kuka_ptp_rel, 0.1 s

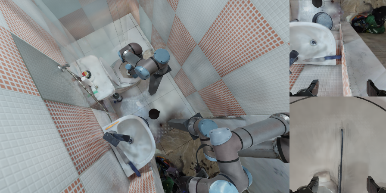R joints 7 40 62 -196 -106 -103, 103 -635 384, -26 -10 -96, -34 94 0, 88. L joints 73 -126 112 -102 -81 -16, 373 358 1534, 46 2 -89, -3 100 1, 88. Camera 332 32 2267, -8 -14 -99, -86 51 0

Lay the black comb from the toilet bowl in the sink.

R: PTP_REL {A1 -0.24, A2 0.67, A3 -1.12, A4 0.37, A5 0.01, A6 -0.24}
R: GRIP(68.6)
